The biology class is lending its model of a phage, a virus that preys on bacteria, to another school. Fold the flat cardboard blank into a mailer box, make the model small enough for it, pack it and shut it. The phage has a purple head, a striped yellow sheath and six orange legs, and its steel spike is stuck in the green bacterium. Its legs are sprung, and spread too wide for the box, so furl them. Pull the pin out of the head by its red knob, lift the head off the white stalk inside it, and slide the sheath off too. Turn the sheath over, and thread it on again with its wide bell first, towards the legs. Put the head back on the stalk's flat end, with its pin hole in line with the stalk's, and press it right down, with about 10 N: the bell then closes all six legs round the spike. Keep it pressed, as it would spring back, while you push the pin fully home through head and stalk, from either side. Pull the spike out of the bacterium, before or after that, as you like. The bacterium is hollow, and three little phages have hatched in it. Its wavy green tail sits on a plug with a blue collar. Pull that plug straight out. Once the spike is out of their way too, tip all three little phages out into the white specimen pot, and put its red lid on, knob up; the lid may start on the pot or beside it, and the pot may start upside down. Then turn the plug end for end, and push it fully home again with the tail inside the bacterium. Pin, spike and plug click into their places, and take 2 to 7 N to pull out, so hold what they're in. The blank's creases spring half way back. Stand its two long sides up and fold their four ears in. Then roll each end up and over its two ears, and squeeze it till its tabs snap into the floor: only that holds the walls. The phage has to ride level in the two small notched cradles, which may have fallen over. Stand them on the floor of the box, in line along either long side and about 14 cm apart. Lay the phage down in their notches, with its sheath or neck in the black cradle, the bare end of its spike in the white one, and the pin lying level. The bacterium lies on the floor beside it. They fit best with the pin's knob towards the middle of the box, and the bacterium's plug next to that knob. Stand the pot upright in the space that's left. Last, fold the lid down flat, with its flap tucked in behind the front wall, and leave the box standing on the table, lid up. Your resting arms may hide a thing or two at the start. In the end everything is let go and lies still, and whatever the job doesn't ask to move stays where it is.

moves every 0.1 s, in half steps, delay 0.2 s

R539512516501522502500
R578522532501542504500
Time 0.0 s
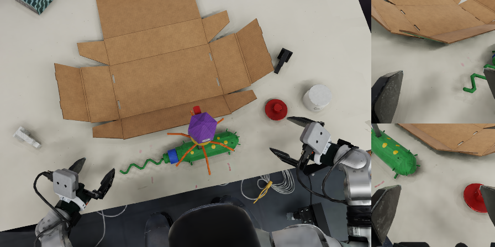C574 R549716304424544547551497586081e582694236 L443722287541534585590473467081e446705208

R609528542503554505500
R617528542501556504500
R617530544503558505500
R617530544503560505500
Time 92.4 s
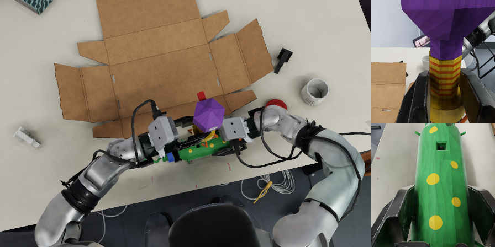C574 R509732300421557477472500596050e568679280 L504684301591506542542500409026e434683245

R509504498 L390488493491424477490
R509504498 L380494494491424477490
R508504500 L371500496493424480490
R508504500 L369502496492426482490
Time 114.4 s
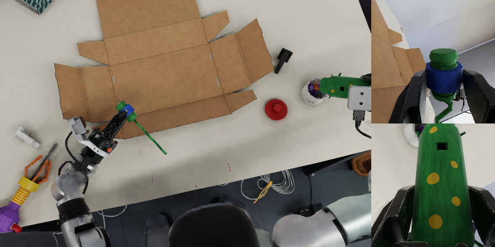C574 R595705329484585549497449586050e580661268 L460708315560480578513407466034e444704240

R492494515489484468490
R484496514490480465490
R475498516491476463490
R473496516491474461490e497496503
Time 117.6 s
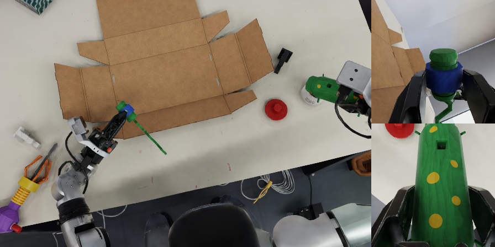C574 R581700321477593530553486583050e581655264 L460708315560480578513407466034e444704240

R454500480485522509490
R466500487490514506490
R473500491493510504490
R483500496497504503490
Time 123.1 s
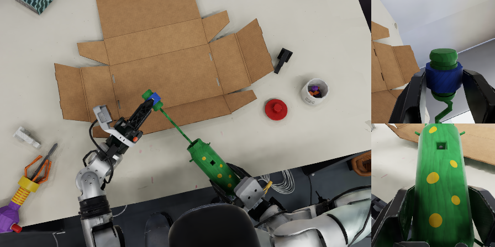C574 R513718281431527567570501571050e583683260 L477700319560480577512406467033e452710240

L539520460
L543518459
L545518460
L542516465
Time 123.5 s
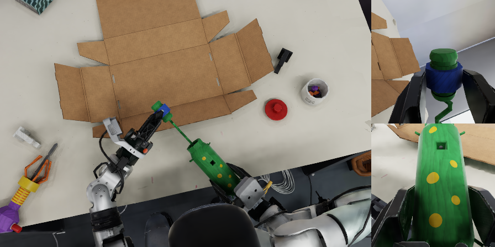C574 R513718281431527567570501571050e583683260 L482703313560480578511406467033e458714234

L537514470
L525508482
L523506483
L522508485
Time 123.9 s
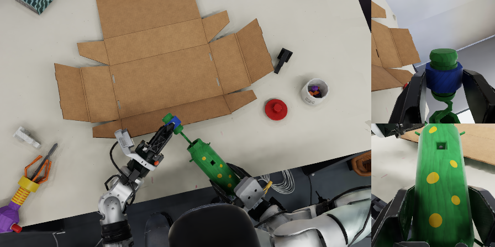C574 R513718281431527567570501571050e583683260 L488706307560480578512406467033e462716228

L523510483
L522508485
L520508485
L520508485
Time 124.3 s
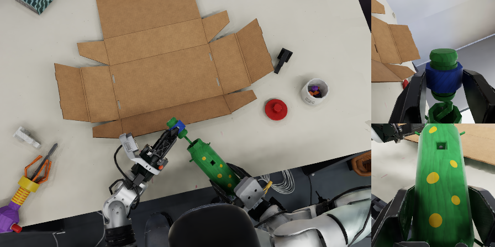C574 R513718281431527567570501571050e583683260 L490707305560480578513407467033e463717226

L520508485
L517506490
L512504493
L510502494
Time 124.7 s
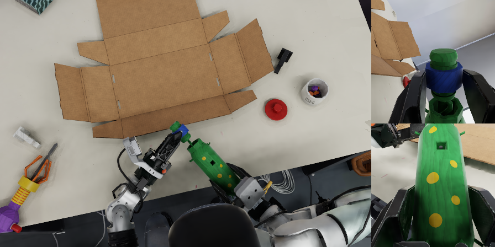C574 R513718281431527567570501571050e583683260 L492708303560480578513407467033e465717224

L510502494
L509502496
L509504496
L507504496
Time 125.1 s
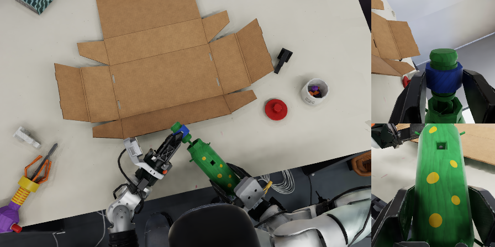C574 R513718281431527567570501571050e583683260 L492707303560480577513407466033e465717223

L505504497
hold
hold
hold
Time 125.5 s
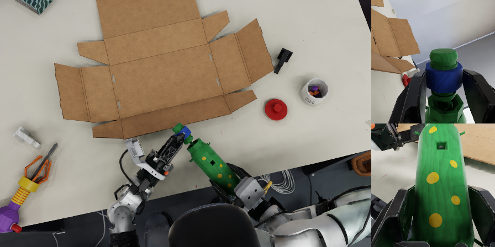C574 R513718281431527567570501571050e583683260 L493708302561481577513407467033e465717223

hold
L505498497
L510498494499500498490
L513502489
L516506486
L518508484
L519506482
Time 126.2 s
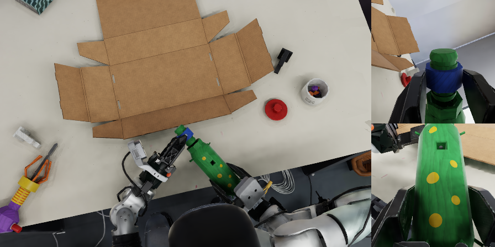C574 R513718281431527567570501571050e583683260 L494708301560481577512406467033e467717221

L519508482
L519508482
L521508483
L518508486
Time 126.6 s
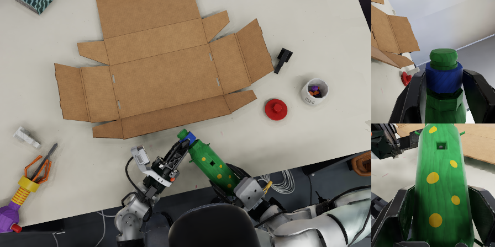C574 R513719281431528567570501572050e583683260 L496709299559480579512406467033e469717218

L521508483
L526510480498506500490
L526508480498508500490
R501496504 L525506484498510500490
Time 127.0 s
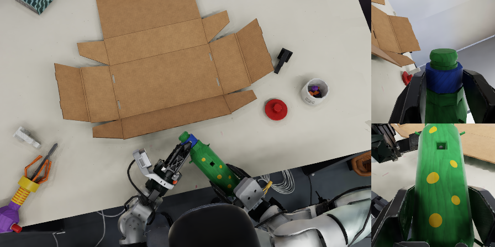C574 R513719280431528566569500572050e583683260 L497710298556480580514407467033e470717217

R499496506 L527506484498512500490
R499496506 L527506484498512500490
R499496504 L525506484498512500490
R499496504 L525504484496514499490
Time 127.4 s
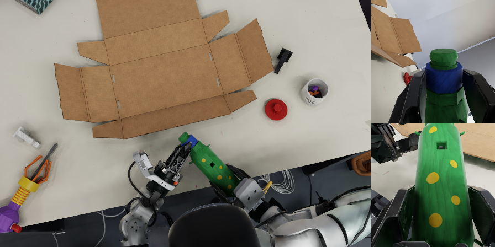C574 R513719280431529566569500572050e583683260 L497710298555480581515407467033e471717216

R499496506 L525504484497514497490
R499496506 L525504484496514499490
R499496506 L525504484497514497490
R499496506 L510500494499508498490
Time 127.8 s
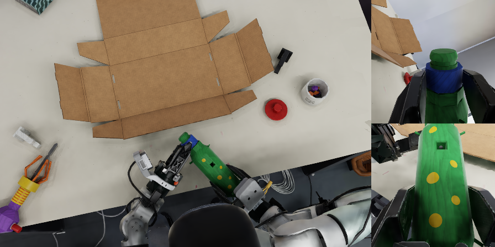C574 R513719280431529566569500572050e583683260 L497710298555480581516407467033e471717216

R499494506 L495496505500502500490
R499496506 L497496505498500500519
R499498504 L498500501499500498519
L500504500498500500517
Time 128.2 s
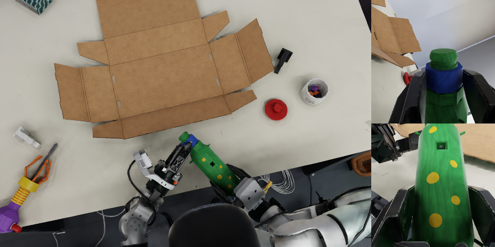C574 R513719281431528567570501572050e583683260 L497710298556480580515407466034e470717216

R497504495
R497502495
R499502496
hold
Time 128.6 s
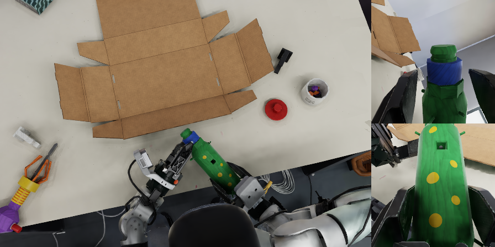C574 R513718282432527568571501571050e583684260 L497710298557480580515407466051e471717217

L486508482
L474512464
L470508457
L474500463
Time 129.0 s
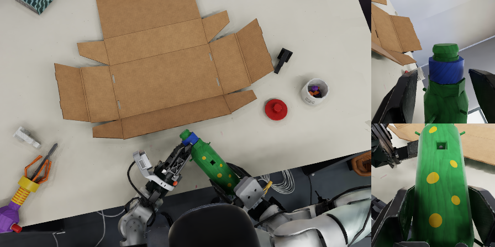C574 R513718281432527568570500571050e583684260 L496711296556481581515407468051e470717215

L480498472
L485498480
R544502513498510485490 L491496487
R588502527495522472490 L496496493
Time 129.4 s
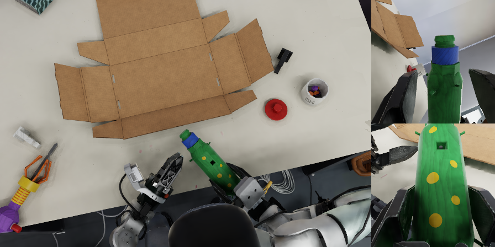C574 R513718281432527568570501571050e583682260 L491713290556481580515407468051e468715209

R616500538494530467490 L499496498
R614496539494530476490 L499496498
R613498543496530483490 L499496498
R618500547498530483490
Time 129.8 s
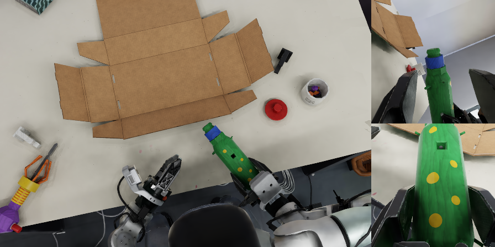C574 R528719286445539574577489563050e586671258 L491713289556481580515407467051e467715208

R620500549500532485490
R623500550502532486490
R627500551501536490490
R631500552501538490490
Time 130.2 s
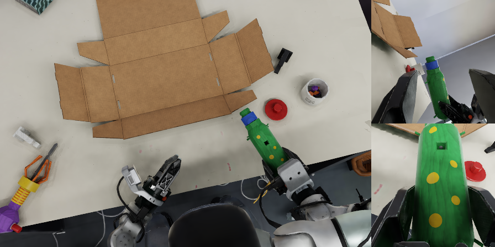C574 R547718293462545581584481550050e586659256 L491712289556480580514407467051e467715208

R633500554500544494490
R637502555499548498490
R639504556495560505490
R637504553491568512490
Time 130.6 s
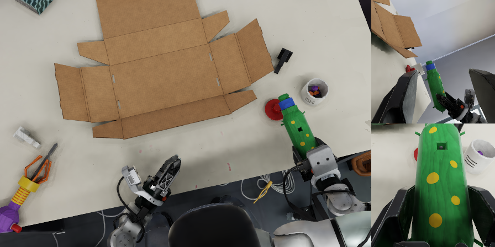C574 R566719300480548586592480533050e585656255 L491712289556480580514407467051e467715208

R613508543486572521490
R593510532485574527490
R561530520488558524490
R541550510491542518490
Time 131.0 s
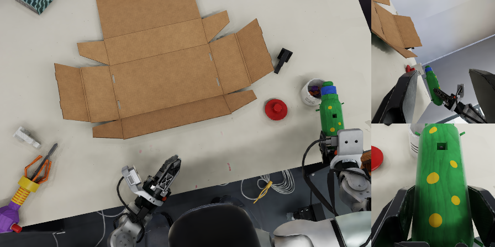C574 R584722308507555584600491498050e585656255 L491712289556480580514407467051e467715208

R529550509498522508490
R529534516504514501490
R520508528509506498490
R510508519
